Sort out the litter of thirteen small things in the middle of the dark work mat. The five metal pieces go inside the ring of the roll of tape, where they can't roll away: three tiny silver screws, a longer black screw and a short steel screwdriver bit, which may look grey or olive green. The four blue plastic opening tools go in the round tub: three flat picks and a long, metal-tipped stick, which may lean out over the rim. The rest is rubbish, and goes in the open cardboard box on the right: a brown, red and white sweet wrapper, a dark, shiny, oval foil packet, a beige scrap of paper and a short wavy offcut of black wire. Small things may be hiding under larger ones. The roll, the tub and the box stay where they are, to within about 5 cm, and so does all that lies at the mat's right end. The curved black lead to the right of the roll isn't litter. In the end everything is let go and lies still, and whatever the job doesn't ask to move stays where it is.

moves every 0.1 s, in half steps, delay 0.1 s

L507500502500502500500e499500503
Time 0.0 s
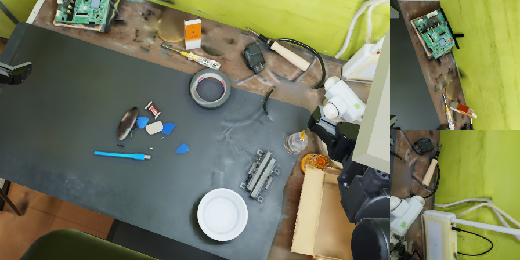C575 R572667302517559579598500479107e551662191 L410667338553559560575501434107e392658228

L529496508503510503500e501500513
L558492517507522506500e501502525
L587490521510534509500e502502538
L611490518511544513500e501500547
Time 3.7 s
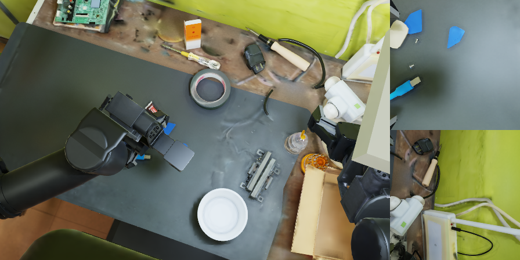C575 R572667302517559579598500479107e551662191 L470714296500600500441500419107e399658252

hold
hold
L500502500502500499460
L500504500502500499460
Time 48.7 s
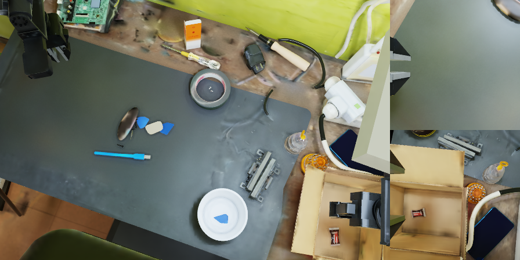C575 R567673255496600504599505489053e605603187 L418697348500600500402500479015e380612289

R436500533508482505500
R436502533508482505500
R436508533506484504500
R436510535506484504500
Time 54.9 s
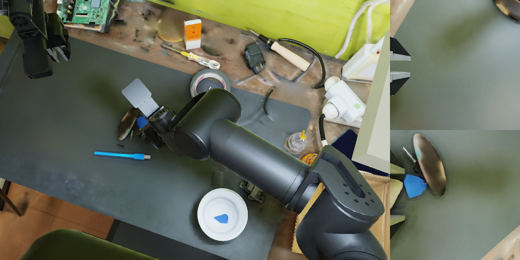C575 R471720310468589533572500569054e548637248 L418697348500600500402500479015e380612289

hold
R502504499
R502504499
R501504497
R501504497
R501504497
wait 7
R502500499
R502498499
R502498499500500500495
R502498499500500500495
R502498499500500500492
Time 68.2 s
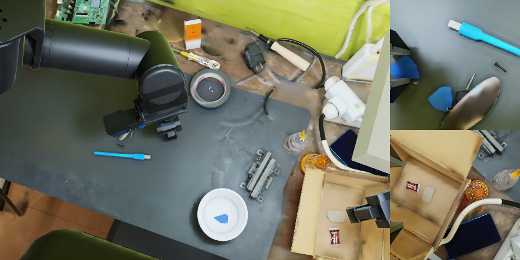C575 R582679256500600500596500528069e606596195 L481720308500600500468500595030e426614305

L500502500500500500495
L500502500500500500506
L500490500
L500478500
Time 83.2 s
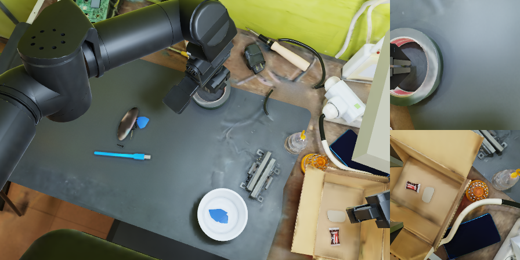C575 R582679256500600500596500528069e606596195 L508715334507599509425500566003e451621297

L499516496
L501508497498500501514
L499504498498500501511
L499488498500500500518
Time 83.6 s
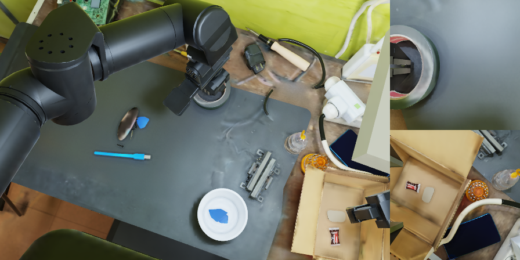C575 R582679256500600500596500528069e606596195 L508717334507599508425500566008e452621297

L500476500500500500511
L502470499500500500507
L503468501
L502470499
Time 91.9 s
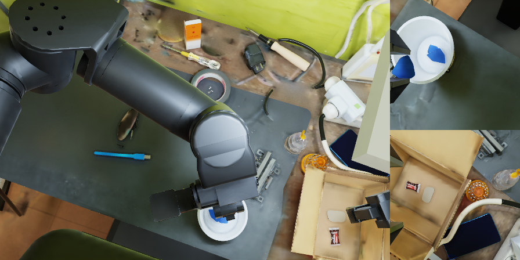C575 R582679256500600500596500528069e606596195 L513693260507600499475502597031e450608302

L499486464502496510500e526502490
L498494477500498506500e517502494
L500500489e507502497
hold
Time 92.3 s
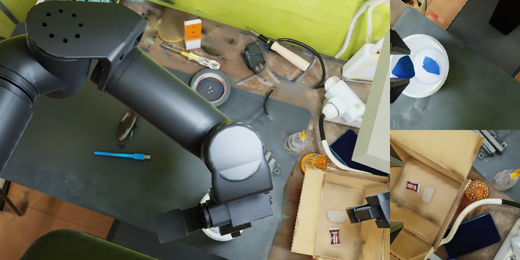C575 R582679256500600500596500528069e606596195 L513690255501600500473500596031e454608300

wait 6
L500512500
L500524500
L499530498
L499530498e494540489
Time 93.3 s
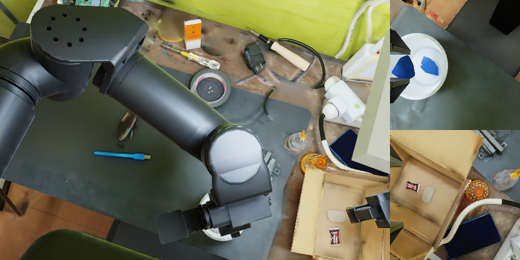C575 R582679256500600500596500528069e606596195 L513694254501600500472500596031e454610300

L498518501e490540491
L499518498
L502522499
L500528500
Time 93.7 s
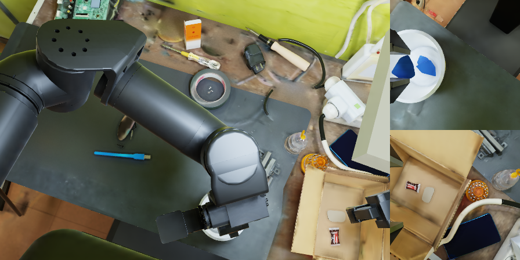C575 R582679256500600500596500528069e606596195 L513698254500600500472500596031e453616298

L499528498e495534487
L499528498e494538485
L500528496
L500528500
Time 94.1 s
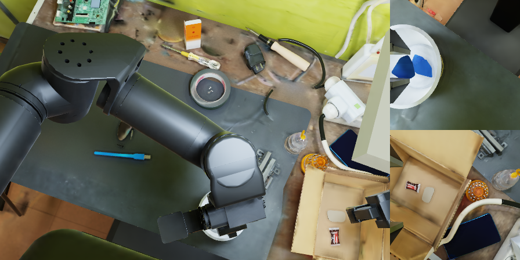C575 R582679256500600500596500528069e606596195 L513704254500600500473500596031e453621296

L500522500
L499524498e497528486
L500526500e494532483
L499530498
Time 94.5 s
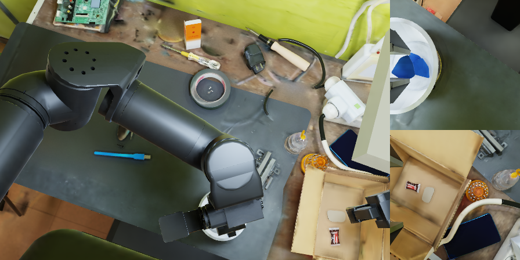C575 R582679256500600500596500528069e606596195 L513709254500600500473500596031e453625294

L500518500
L500506500500500500514
L501498497500500500507
L500486500e494512496
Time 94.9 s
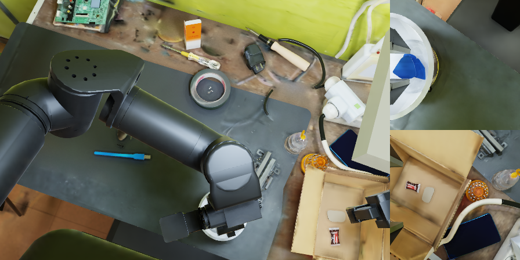C575 R582679256500600500596500528069e606596195 L513712254500600500472500596036e452628293

L500476500e490510497
L501470497
L502468499
L503468503
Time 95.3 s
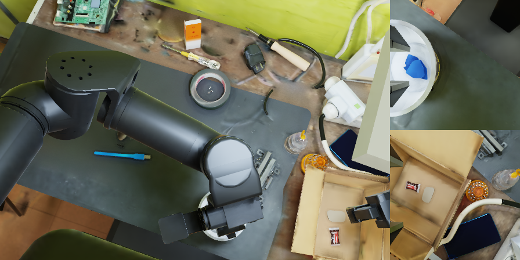C575 R582679256500600500596500528069e606596195 L513708254500600500472500596038e451629293

L504468505
L501468504
L501468504e494500502
L501478504e495508498
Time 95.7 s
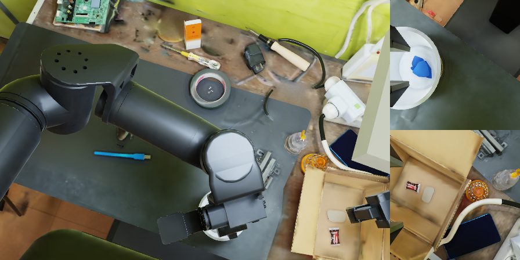C575 R582679256500600500596500528069e606596195 L513702254500600500472500596038e450627294

L502480499
L500474500
L501468502
L501468504
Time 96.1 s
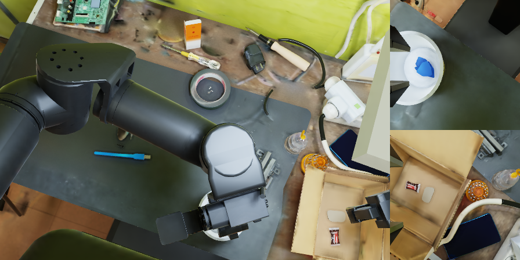C575 R582679256500600500596500528069e606596195 L513697254500600500472500596038e450627295

L503468503
L504468505
L502466506
L501466504
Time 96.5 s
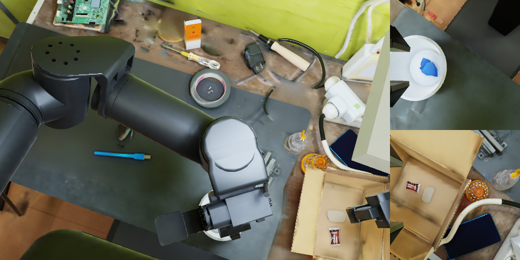C575 R582679256500600500596500528069e606596195 L513691254500600500472500596038e450624296

L501480504
L501492504
L501498504
L501498504
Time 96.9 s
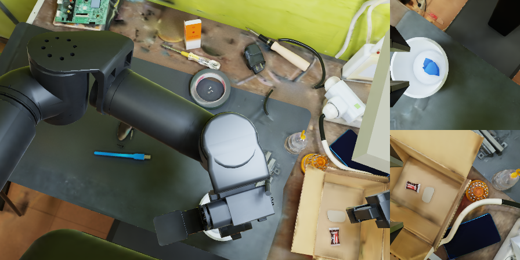C575 R582679256500600500596500528069e606596195 L513688254500600500472500596038e450622297

L501498504
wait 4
L500488500500500500485
L500476500500500500485
L500474500500500500489
L500488500e505480507
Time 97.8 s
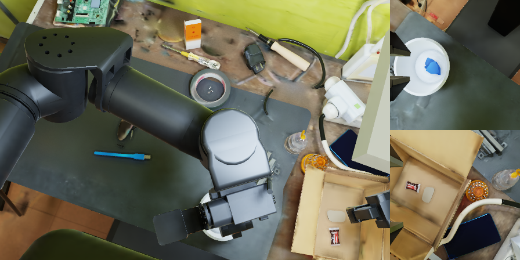C575 R582679256500600500596500528069e606596195 L513685254500600500472500596025e450621298

Le504486505
hold
hold
hold
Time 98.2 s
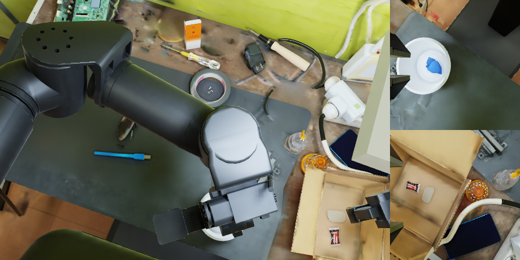C575 R582679256500600500596500528069e606596195 L513684254500600500472500596023e450619298

hold
L498504501e498498501
L494514513503502497500e491494505
L485528529506504493500e479490512
L473540542506506493500e466484517
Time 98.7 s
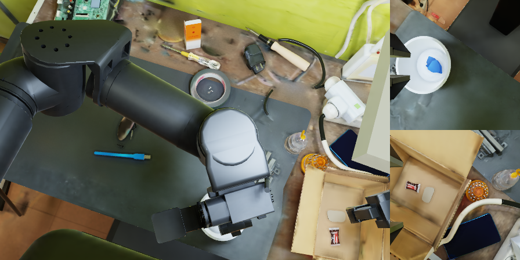C575 R582679256500600500596500528069e606596195 L513686256502600501473500596023e448618299

L461548555508508493500e458480520
L449554564509512495500e450474521
L436556569507514497500e444472521
L423556574507516497500e437468520
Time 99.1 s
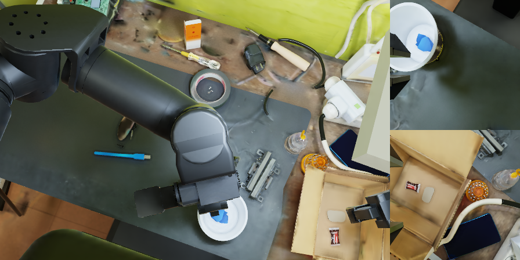C575 R582679256500600500596500528069e606596195 L505696267508600505480497598023e440614303

L410552573506518500500e432466517
L400548568503520503500e430466514
L393542562500520506500e431466509
L388534555499518509500e431468505
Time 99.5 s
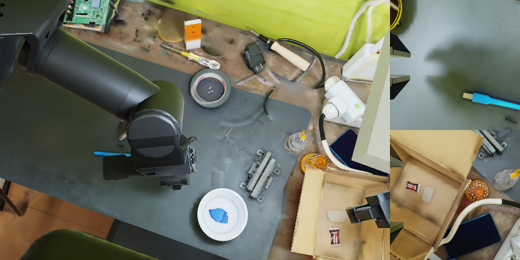C575 R582679256500600500596500528069e606596195 L485708282510599506496494600023e425607306

L391528546497516510500e434470501
L396522535495514510500e439474497
L404516528493512511500e447478496
L420510520495508510500e457482495
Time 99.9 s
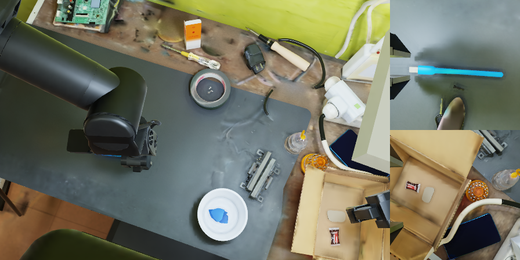C575 R582679256500600500596500528069e606596195 L467712289505600502507498600023e414602306

L441506514497506508500e468486495
L464502505498504505500e480492497
L484500504e490496497
L496500500
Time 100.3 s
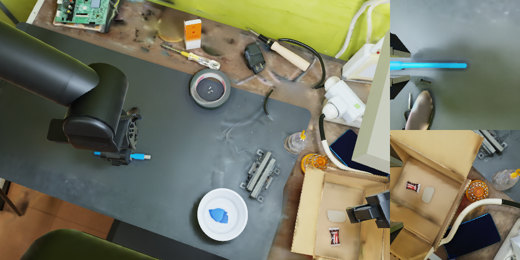C575 R582679256500600500596500528069e606596195 L457713291500600500511500599023e409600306

hold
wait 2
L498512501
L500524500
L500530496
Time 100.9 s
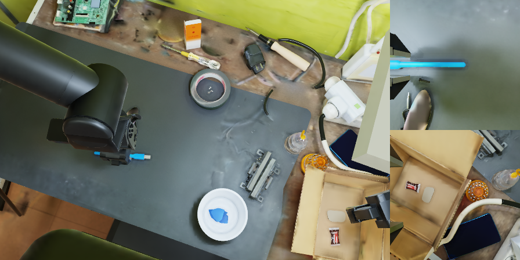C575 R582679256500600500596500528069e606596195 L457715292500600500511500599023e409600305

L500524496
L499518496
L499514498
L499510498500500500476
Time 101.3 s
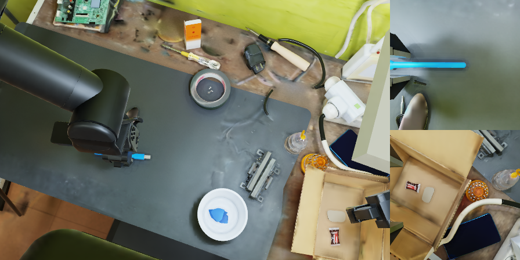C575 R582679256500600500596500528069e606596195 L457719291500600500511500599023e410603305

L499506498500500500476
L499502498500500500487
L499502498500500500489
L499502498500500500489
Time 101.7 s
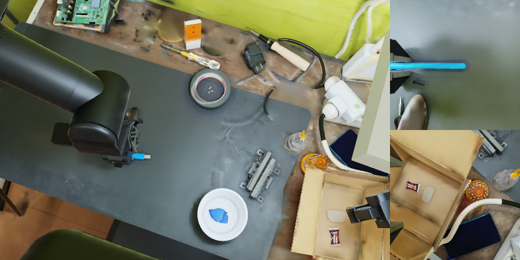C575 R582679256500600500596500528069e606596195 L457719291500600500511500599012e410603305

L499502498500500500489
L499490498
L499478498
L501468502
L504466505
L504468505
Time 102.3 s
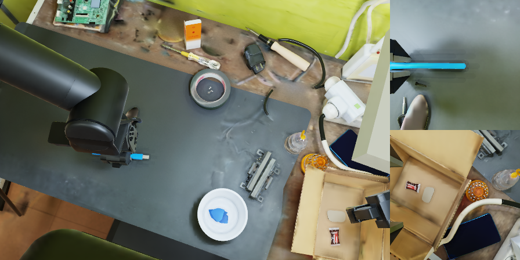C575 R582679256500600500596500528069e606596195 L456716290499600500511500599012e409601305

L503468503
L503466503
L503478503
L504492505
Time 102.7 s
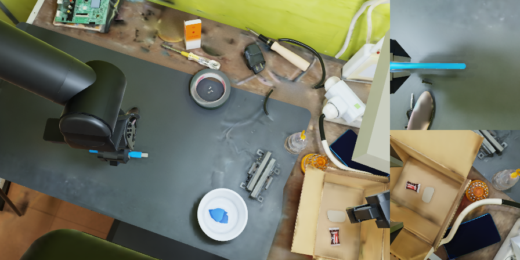C575 R582679256500600500596500528069e606596195 L456710291500600500511500599012e408598305

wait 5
L502498499e498498501
L507498495497496499490e502500499
L515498490497492497490e507502502
L527500486496488495490e511504502
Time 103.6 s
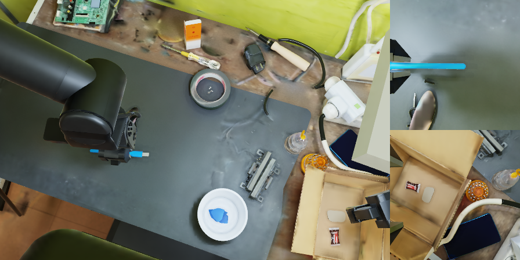C575 R582679256500600500596500528069e606596195 L457709290500600499509501600012e408598306

L535500480494486496490e519508504
L543500473492482497490e523510504
L551498470492478495490e525512503
L555496471492476495490e525512503
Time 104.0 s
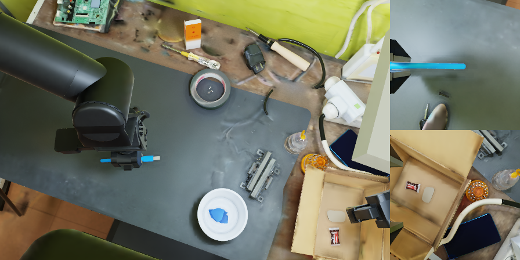C575 R582679256500600500596500528069e606596195 L465709286504600495496505600012e411599306

L560494471490472495490e529514502
L565492469490470497490e531514503
L566490471489466500490e535516502
L567488468488464502490e535518502
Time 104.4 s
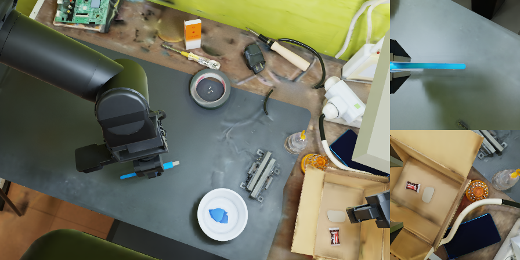C575 R582679256500600500596500528069e606596195 L477707280508599489475512596012e417601307

L566488471489462504490e536518499
L565486469487462505490e536518499
L561484470486460509490e537518497
L560482471486460514490e539520496
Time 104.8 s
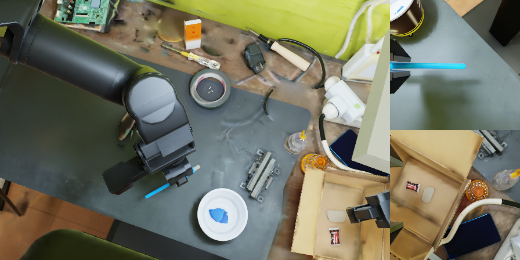C575 R582679256500600500596500528069e606596195 L490703274508598482448519584012e424604307

L556482468485462516490e538522494
L549482466483464517490e536520495
L544480464480466520490e536520493
L540478464479468523490e535520491
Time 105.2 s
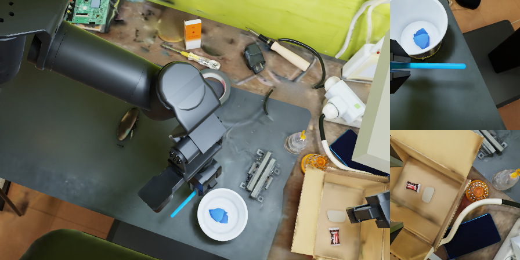C575 R582679256500600500596500528069e606596195 L501699267501596472425519563012e432608306

L535476463479470523490e533518492
L530474461479472525490e531516491
L526472460479476525490e529516491
L522472462479480523490e526516490
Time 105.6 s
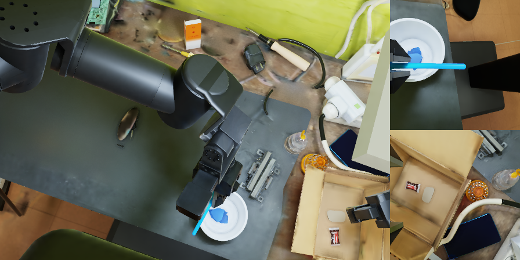C575 R582679256500600500596500528069e606596195 L507693260492590457410513543012e438611304

L517474466480484520490e522514491
L515474466482486520490e521512492
L512476470483490517490e519510493
L510480475486492514490e514510492
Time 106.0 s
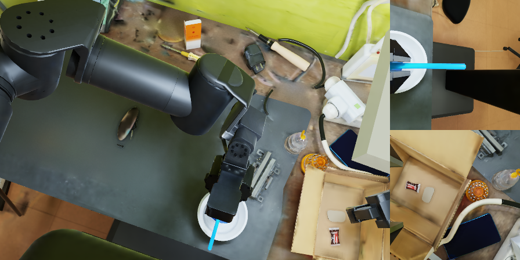C575 R582679256500600500596500528069e606596195 L511687253485581444405504531012e443614303

L506488483491494510490e509508495
L504492488493498505490e506504498
L502498495e504502499
L499500498
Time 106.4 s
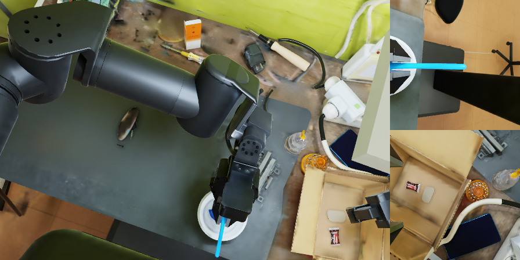C575 R582679256500600500596500528069e606596195 L512685251483577438404500528012e445615302

L497500497
L497500497
L497500497
hold
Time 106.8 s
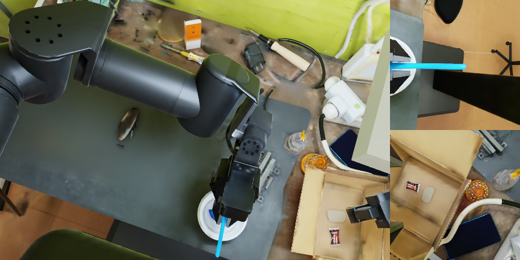C575 R582679256500600500596500528069e606596195 L512685250482577438404500528012e445615302

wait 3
L500514500
L500526500
L501530497
L501530497
L502522499
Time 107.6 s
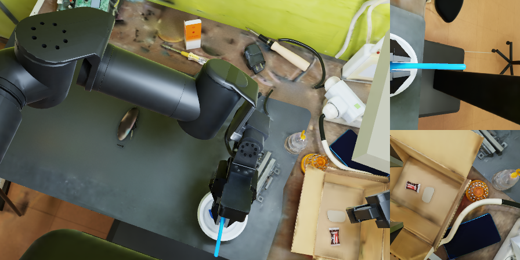C575 R582679256500600500596500528069e606596195 L512689250482576438404500528012e445617300

L502522499e498528488
L502526499e497532486
L503528497
L503528501
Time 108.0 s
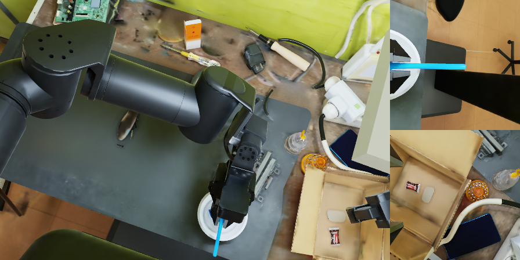C575 R582679256500600500596500528069e606596195 L512695250482576438404500528012e446622298

L504518499
L502520499
L502524499
L502530499e500530483
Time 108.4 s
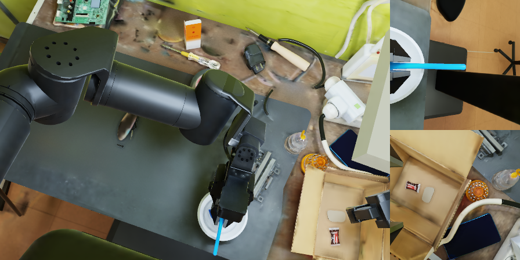C575 R582679256500600500596500528069e606596195 L512700250482576438404500528012e446625296

L502526499e498532484
L505524496
L504526499
L504530499
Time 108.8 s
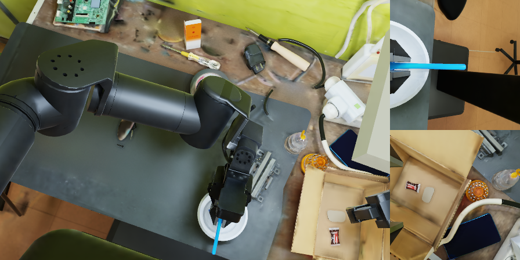C575 R582679256500600500596500528069e606596195 L512705250482576438404500528012e447630294

L502524499
L502510499500500500514
L502500499500500500508e493512494
L504488505500500500505e490508497
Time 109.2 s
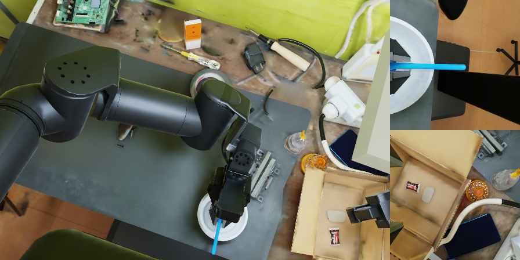C575 R582679256500600500596500528069e606596195 L512708250482576438404499528016e448631292

L508478510
L508472516
L507472519
L508472521
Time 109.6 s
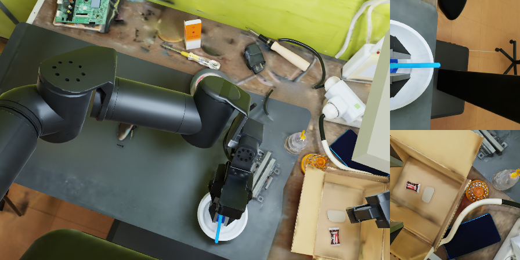C575 R582679256500600500596500528069e606596195 L512704252481576438404499528019e447632293

L508478516
L506476511
L504472505e488498507
L504468505e488496507
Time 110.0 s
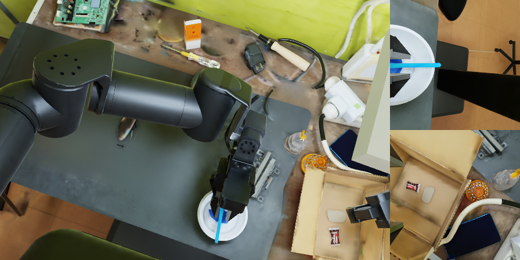C575 R582679256500600500596500528069e606596195 L513700254481576438404499528019e446630294

L505468502
L503468503
L504472505
L504472505
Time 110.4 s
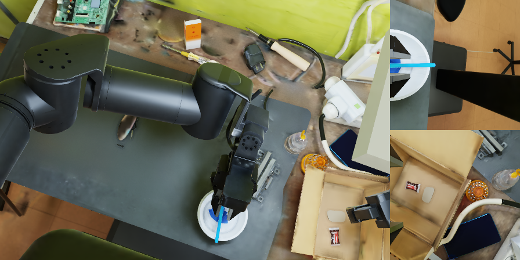C575 R582679256500600500596500528069e606596195 L513694254481576438404499528019e444628296

L503470503
L503468503
L501468504
L504466505
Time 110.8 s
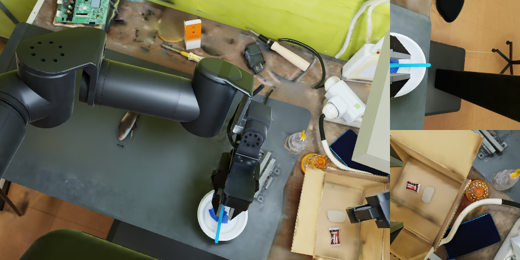C575 R582679256500600500596500528069e606596195 L513688254481576438404499528019e443626297

L504466505
L503480503
L501492504
hold
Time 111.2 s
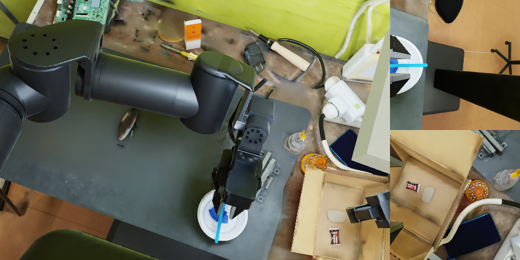C575 R582679256500600500596500528069e606596195 L513684254482576438404499528019e442623299

L503498503
L503498503
L503498501
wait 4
L497508510506500498500e495496504
L489534538517498494500e485486510
L470564578531496491500e469472520
L448584616541496491500e454458526
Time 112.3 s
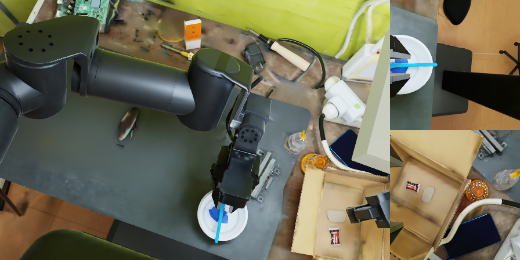C575 R582679256500600500596500528069e606596195 L513688260486582445404501527019e440621300

L425590646549500488500e442448528
L402584664551504487500e433440526
L378570668547510489500e425436522
L361554658540514491500e423436516
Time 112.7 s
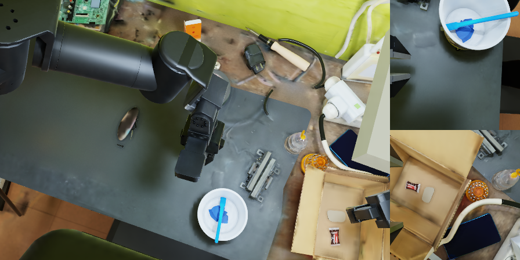C575 R582679256500600500596500528069e606596195 L498706290496597476404503529019e428611305

L351538638532516494500e424440508
L354524611525516497500e430446501
L368514580515514501500e439454497
L395506550509510501500e453466494
